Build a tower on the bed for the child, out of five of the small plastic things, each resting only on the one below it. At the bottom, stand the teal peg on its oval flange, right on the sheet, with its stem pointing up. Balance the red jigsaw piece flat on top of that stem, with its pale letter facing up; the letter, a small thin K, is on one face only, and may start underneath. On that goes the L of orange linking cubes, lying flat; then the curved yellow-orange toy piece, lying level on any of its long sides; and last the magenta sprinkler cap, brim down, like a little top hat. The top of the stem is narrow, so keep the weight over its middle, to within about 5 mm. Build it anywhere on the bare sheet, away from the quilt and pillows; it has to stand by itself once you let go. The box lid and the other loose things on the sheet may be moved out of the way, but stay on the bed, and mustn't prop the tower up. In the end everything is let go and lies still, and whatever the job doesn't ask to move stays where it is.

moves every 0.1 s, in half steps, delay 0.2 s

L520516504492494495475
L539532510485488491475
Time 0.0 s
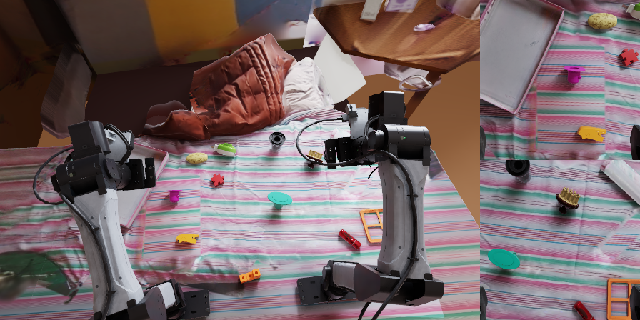C559 R568658345493586551599501512098 L433654335489586550599506511098

L559542512479478484488
L567542512479468484500
L557532509483464486500
L556532507483460484500
L560534506481458484500
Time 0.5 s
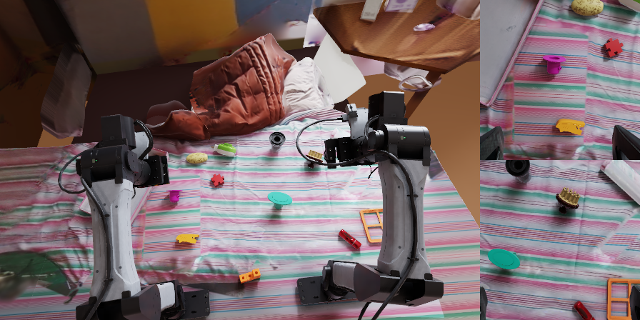C559 R568658345493586551599501512098 L446661338494592539599499516074

L558534505481462484500
L562534508481460484500
L565532510484460482500
L561526510485464485500
L563526510483462484500
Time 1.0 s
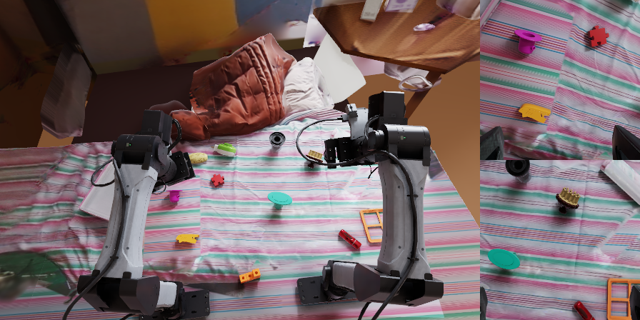C559 R568658345493586551599501512098 L459668339497597525593494535074

L571528511484462482500
L569524514486464481500
L573520517486464479500
L579520519486464477500
L579516519488468477500
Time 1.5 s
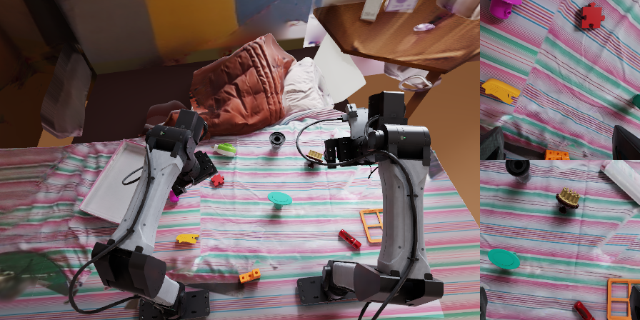C559 R568658345493586551599501512098 L471677340500599511584494553074

L583518520486466477500
L586518520486464477500
L583518520486468479500
L583520516484466476500
L585520518484466476500
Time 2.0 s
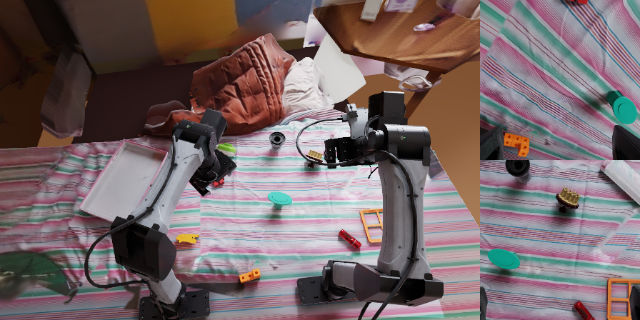C559 R568658345493586551599501512098 L486684343509600500573494568074

L581518516484468476500
L585522514482468476500
L587522516480466476500
L583520514482468478500
L585522512480468476500
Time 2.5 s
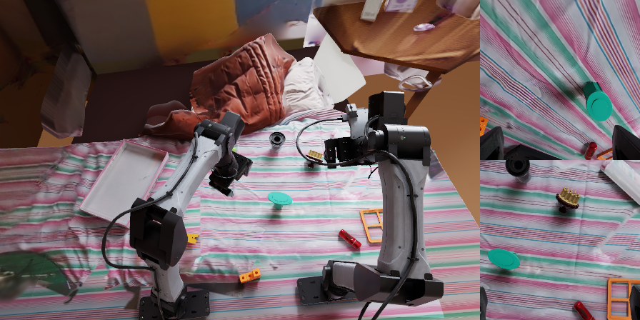C559 R568658345493586551599501512098 L500692345521597491558495581074

L587524512480468476500
L582524508478470478500
L574528503476470480500
L568526502478472480500
L560524500480476482500
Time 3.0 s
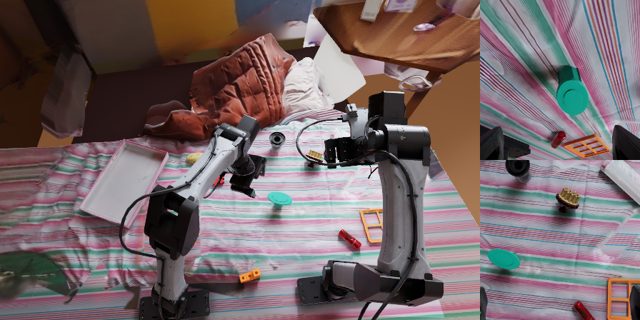C559 R568658345493586551599501512098 L514699348533593486542498591074

L549528493479480486500
L533522489481486490500
L525524486484490495500
L523522488488494495500
L521526488490496495500
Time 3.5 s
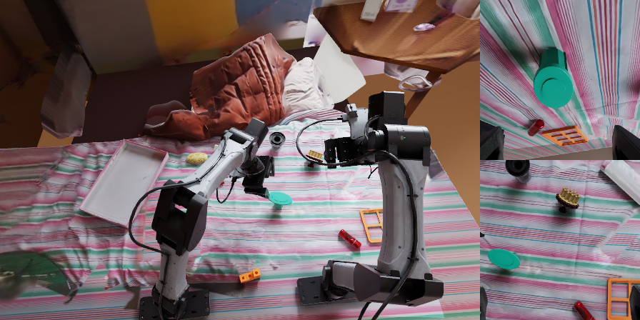C559 R568658345493586551599501512098 L522703349542589485532501595074

L519526488492496497500
L517524490492496497500
L517524490492498497500
L517524490492498497500
L515522489492498497500
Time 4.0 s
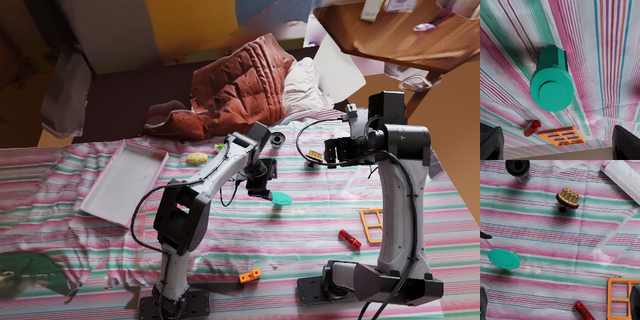C559 R568658345493586551599501512098 L524706349544589485530502595074

L513516489492498497500
L509510491492500497500
L509508493492500497500
L509508493494500497500
L509508493494500497500
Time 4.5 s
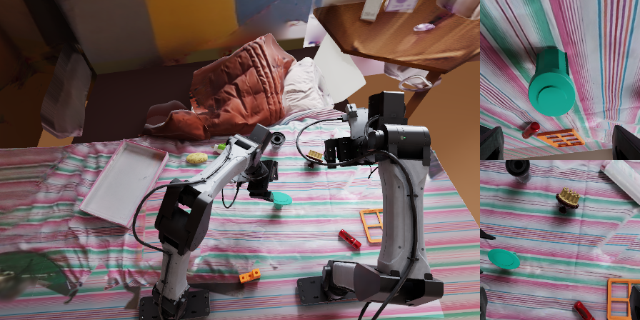C559 R568658345493586551599501512098 L525708348544588484530503595074

L507504495
L507504495
L504502498
hold
hold
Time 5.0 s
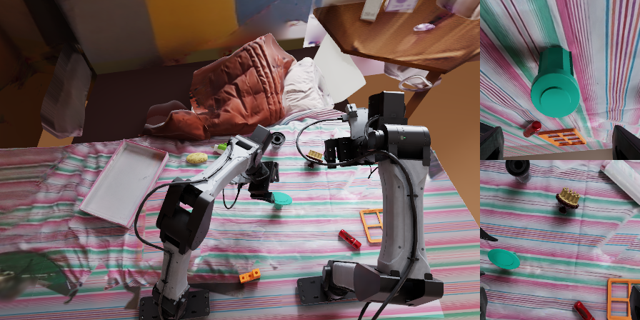C559 R568658345493586551599501512098 L526709347545588482530505595074

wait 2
L505518494
L509534491498500502500
L505538484496500504500
L507534487
L509530491
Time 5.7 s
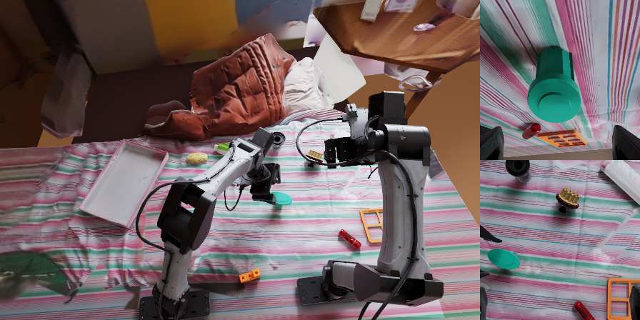C559 R568658345493586551599501512098 L528712346545587481530505595074

L509526493
L507524493
L503520494
L502516498
L504516498
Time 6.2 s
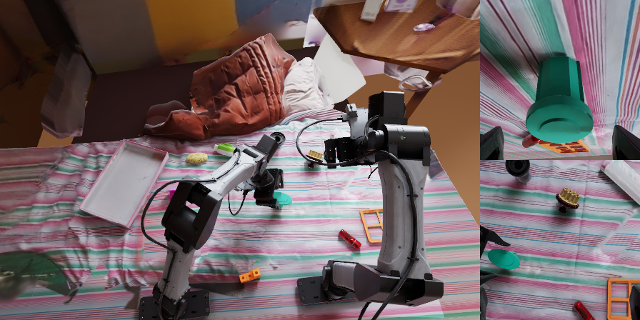C559 R568658345493586551599501512098 L530717345545587481530505595074

L504516500
L504514500502498502500
L504510502
L500508500
L498506500
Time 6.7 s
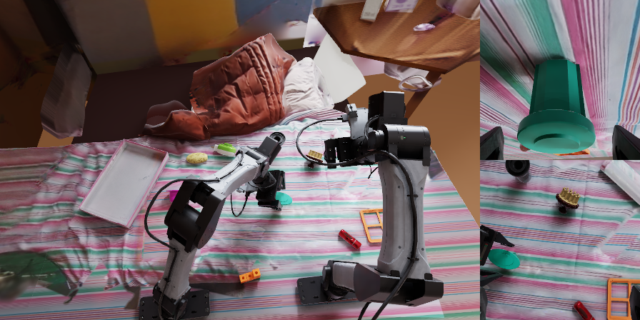C559 R568658345493586551599501512098 L532719345546587481530505595074

L496506502
L496506502
L496506502
L496504502
L496504502
L496504502
L496504502
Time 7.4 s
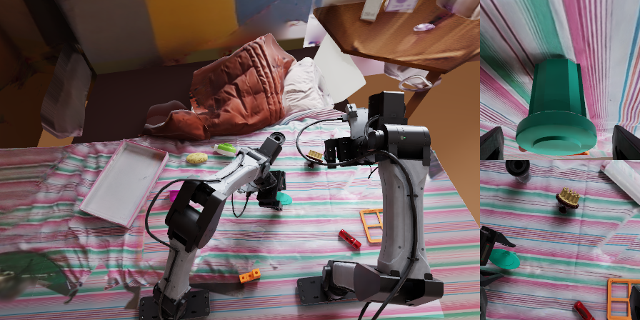C559 R568658345493586551599501512098 L532719345545587481529505595074

L498502500
hold
L498502500500500500463
L498502500500500498463
L500480500504502496484
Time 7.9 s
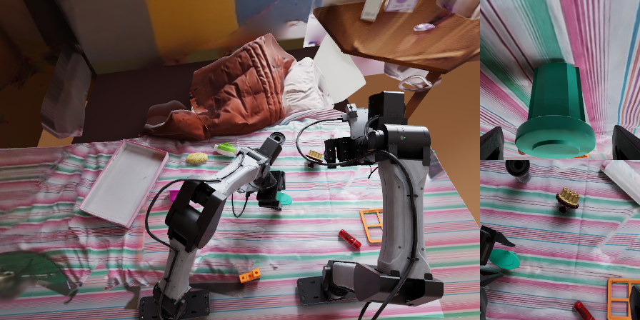C559 R568658345493586551599501512098 L532720345544588482529505596054

L498460498507502495495
R486510503493502507470 L498452500515504491495
R471518505489502515470 L498444500523506490495
R451526507481508528486 L496440504534512485505
R431528506476510538500 L495438506544516484500
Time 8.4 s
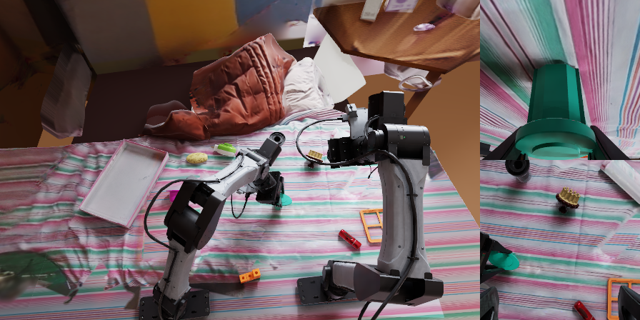C559 R567659346492587549599502512069 L531719345545588484529503596042

R419526502474514544500 L486442505548520484500
R416524500472516546500 L477446506550522485500
R416522498470520545500 L474446504552522485500
R416522496468520543500 L472446503554524485500
R416524496462522543500 L466446503556522485500
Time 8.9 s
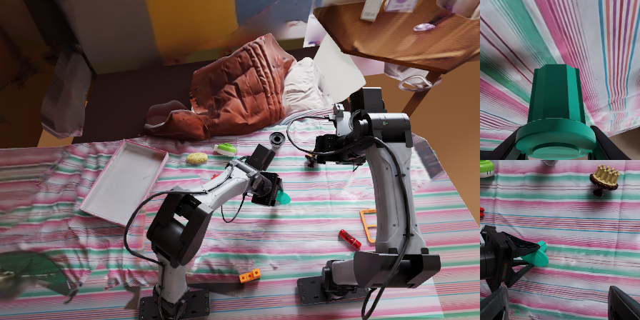C559 R554665347475590535597525504068 L529715344554584502537474589042

R416528496458522540500 L463448507555522487500
R418530496456522538500 L464450503555522487500
R418528496454522536500 L464452503555522487500
R420528495455522534500 L464452501555524487500
R420530495451522532500 L466452499556524485500
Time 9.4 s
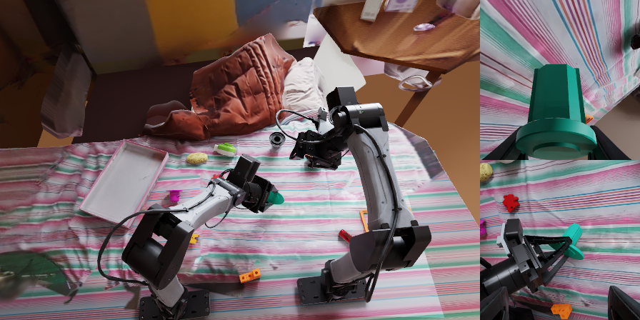C559 R539670348459589518589544485068 L523711344563575521543444571042

R422530493451522530500 L468452495556526485500
R422530493449522527500 L469454491554528485500
R427532491450522523500 L471454491554528485500
R429532491450522521500 L473454489556528485500
R441530490456518518500 L473456487555528487500
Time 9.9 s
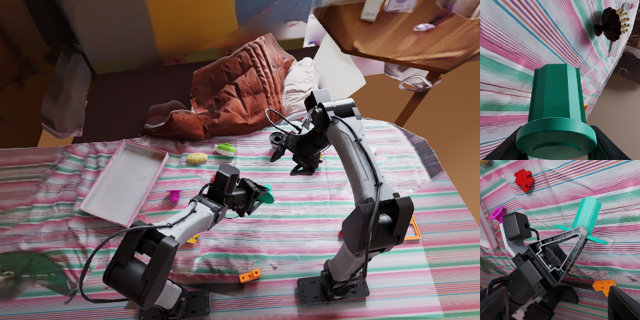C559 R525676347447585497578548460068 L515708344572560536543422545042

R451524489460516516500 L471456485555528487500
R465512493475512512500 L471456485555530487500
R476504496485508509500 L473454483555530487500
R482500496491504507500 L476454482557530487500
R486500497493502505500 L476458480555530487500
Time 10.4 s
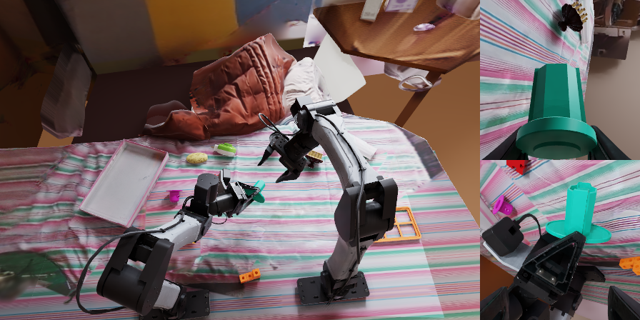C559 R518679347441579485571543445068 L508704344581540543539409512042

R488502497495502506500 L476466478553530489500
R488502497496502504500 L478474478547530490500
R490502497 L486482479533524493500
R492500499 L494480481529522495500
L498476484531520495500
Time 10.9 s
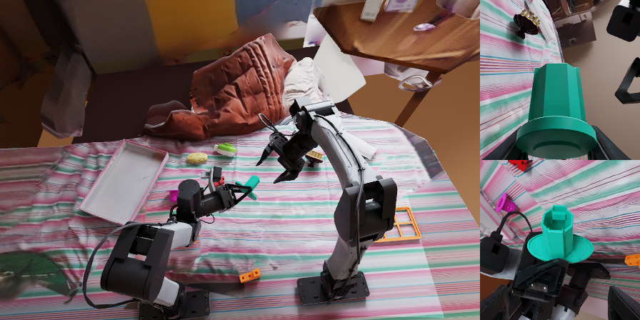C559 R517679347439578484570543443068 L503698343589519542530407478042

L495474489533518493500
L495480489524514496500
L501486490518514498500
L507480491522514496500
L507482495522512496500
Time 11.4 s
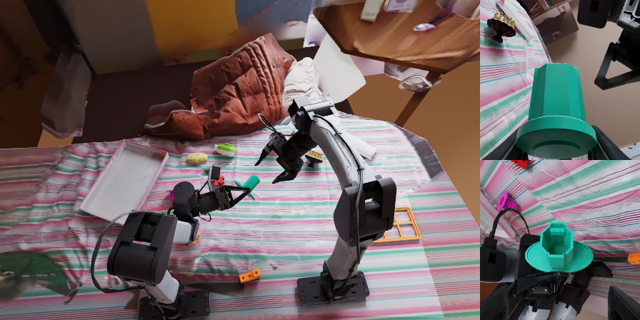C559 R516679347439577484569543442068 L503695342593509536523411462042

L504486496514510497500
L502488498508506499500
L500484500508506499500
L500484502508504499500
L500484502508504499500
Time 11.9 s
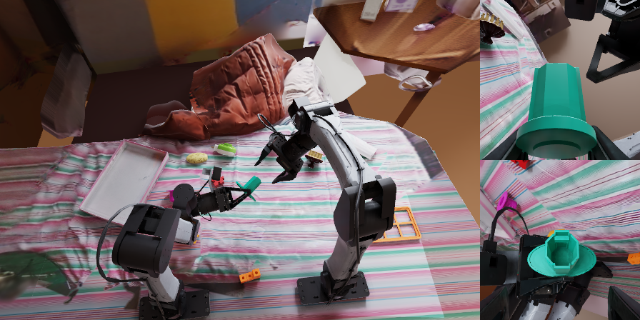C559 R516679347439577484569543442068 L504695341594505533521413456042

L500486502508502499500
L500486504506502501500
L499488506
L500490504
L498488502508498499500
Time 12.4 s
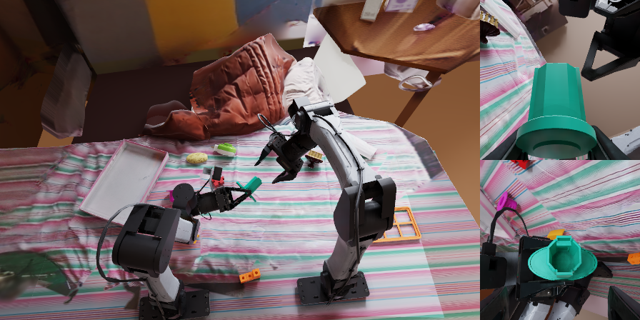C559 R516679347439577484569543442068 L504695341595505531519413455042

L498490502506498499500
L498494502
hold
hold
hold
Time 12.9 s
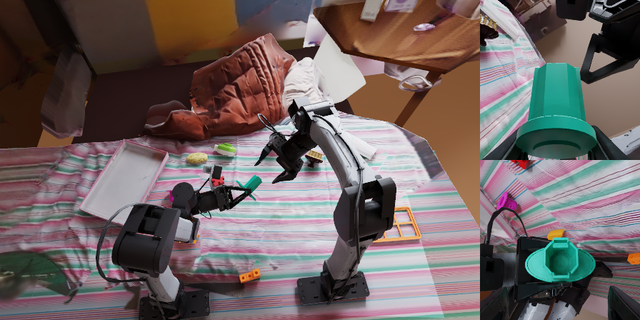C559 R516679347439577484569543442068 L504693341595504531519414453042

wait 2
R491516493
R481528490
R480528482
R487510485
R491502489498504500500
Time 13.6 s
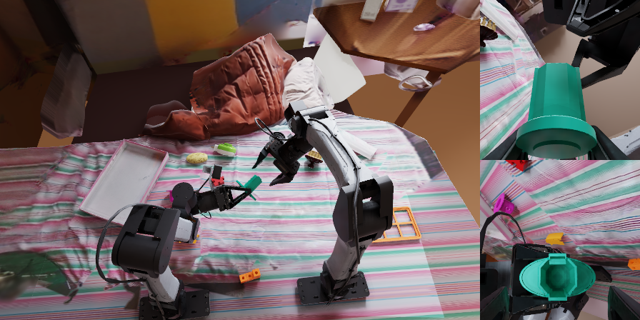C559 R513685346439577483570543443068 L504693341595503531519414452042

R491498493
R491498493
R491498493
R491496493
R493494493
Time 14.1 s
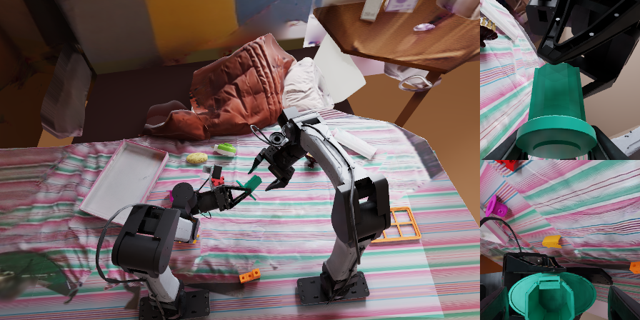C559 R511689345440578482570541442068 L504693341595503531519414452042

R492490495
R490488499506502503500
R494486499506502503500
R498484498
R500482498
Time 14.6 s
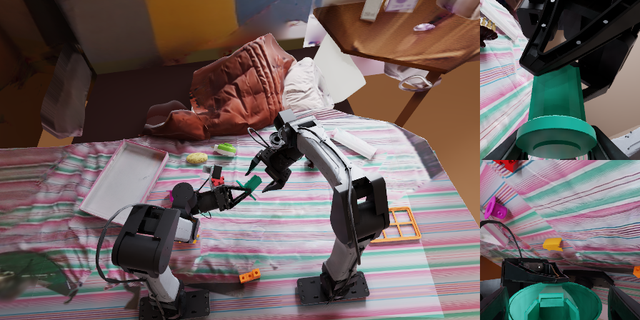C559 R509691345439578482570542442068 L504693341595503531519414452042

R500482498
R500482498
R500482498
R500482498
R500486498
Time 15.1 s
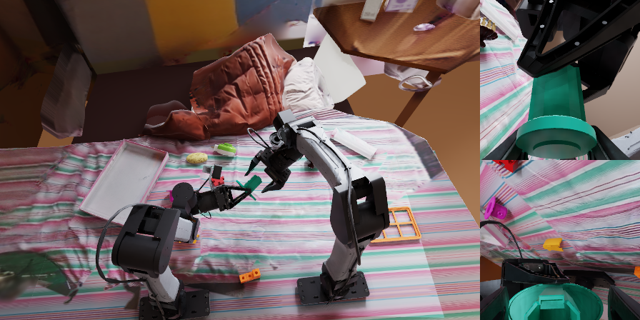C559 R509690345439578482570542442068 L504693341595503531519414452042

R500492498502500502460
R500498500500500500460
R500500500500500500478
R500500500500500500494
R500500500500500500495
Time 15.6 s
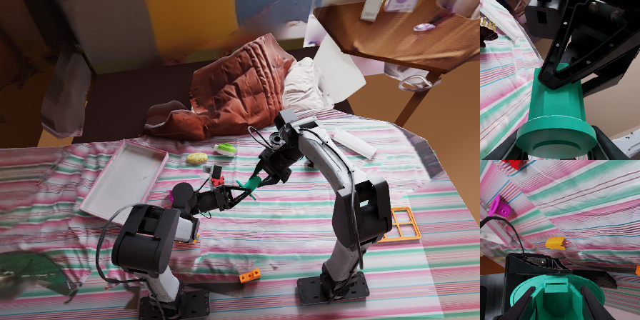C559 R509689345439577484570543442030 L504693342595503531519414452042

R500500500500500500495
R500500500500500500505
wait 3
L500502498500500502518
L500502498500500502518
R510486505504502502500 L487498493502500500510
R519472508508502503500 L473494487
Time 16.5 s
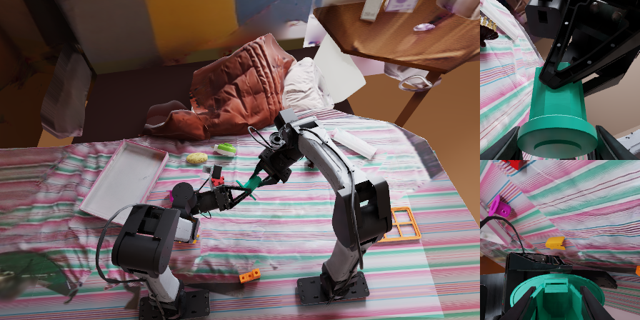C559 R509689345439577484570543442029 L504693342595504531519414453059

R524478504510500497500 L469496489504496504500
R524488504513496489500 L475496488503496506500
R531510511520494476500 L474500496507490513500
R539526518525492466500 L471504505508484519500
R546548520528492456500 L466510517512476525500
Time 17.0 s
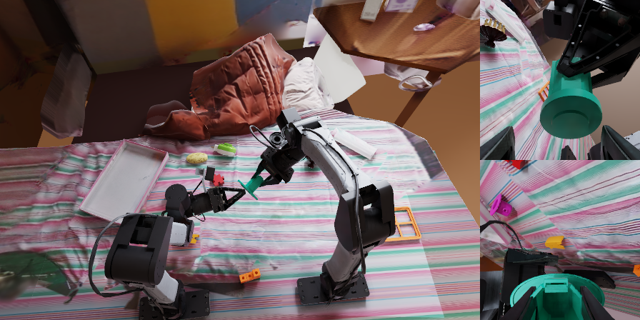C559 R511688344441580487571543444029 L498693340593508536524413457059

R546566518531490453500 L461512530517470532500
R547580514531492449500 L464516541515466536500
R549580515531492447500 L467512549517464538500
R549572517533494447500 L470502559515462538500
R548566521535498447500 L472498564510462539500
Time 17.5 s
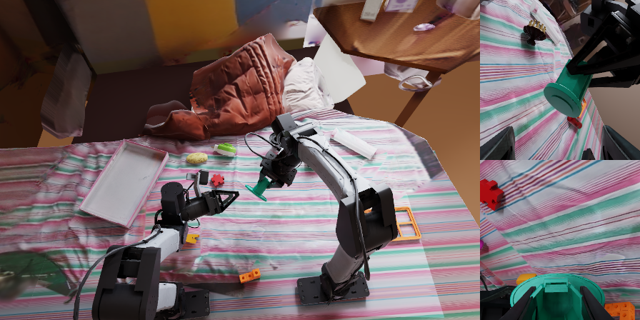C559 R517700346464593500583533455029 L492699341583526550546417468059

R548558521537500447500 L476498564504462539500
R550552521539502449500 L476498562502464540500
R550544521539506451500 L476498560498464540515
R548536521537508453500 L476496558496464540515
R544526520534508459500 L476494558492466537507
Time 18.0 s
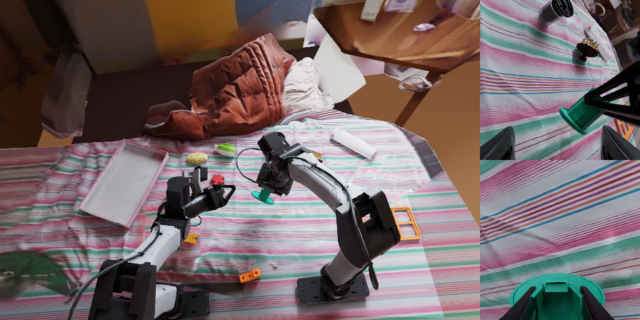C559 R521714348488597523592519466029 L488704348561549562570430486067

R540520520534508463500 L477496556490466537500
R539512518531508467500 L479502554486468537500
R535508515529508469500 L481510548481468536500
R533504515527510472500 L482510546479468536500
R529502513527510474500 L482508546479468534500
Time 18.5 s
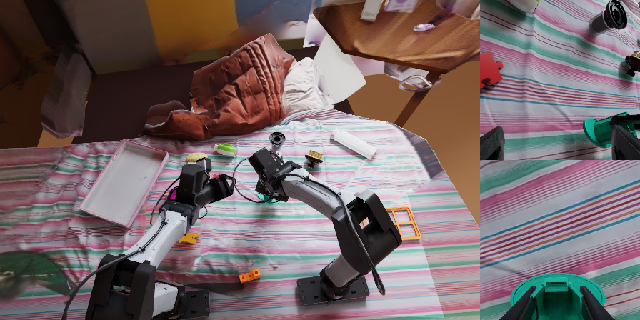C559 R524720350506591541594509468029 L485706354536570562585449508073

R527500513524508478500 L482508544481468534500
R527498511524508478500 L484510543479468534500
R525498510524508480500 L484512539479470534500
R523496508524508480500 L486512539479472534500
R523496508522508480500 L487512535479474534500
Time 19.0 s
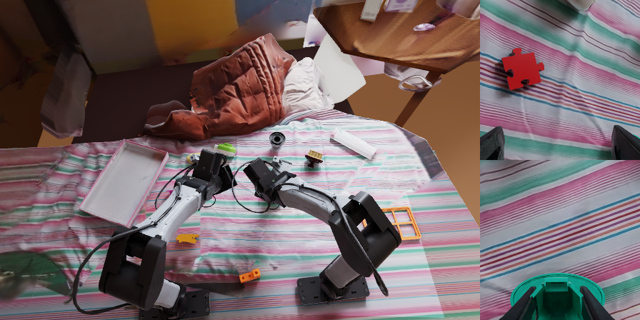C559 R526722351515584552594504467029 L483709358508587549592474530073

R523494508522508482500 L489514535479474534500
R521498508520508484500 L491512531481476532500
R522504506517508486500 L493512529485478531500
R520504506513508487500 L493514528494484522500
R520506506509508489500 L496514526501490512500
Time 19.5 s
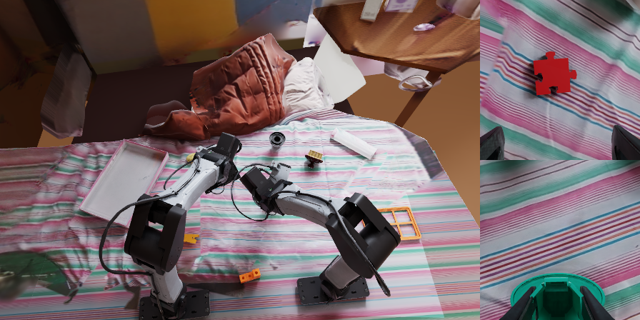C559 R527723352520577560594502467029 L481713362483594529589502545073

R518506506507506491500 L494516520501494508500
R516508505505506490500 L496514520501496506500
R516510503503504490500 L496518520502496504500
R516512503503504490500 L496518520504496504500
R516512503503504490500 L497518516
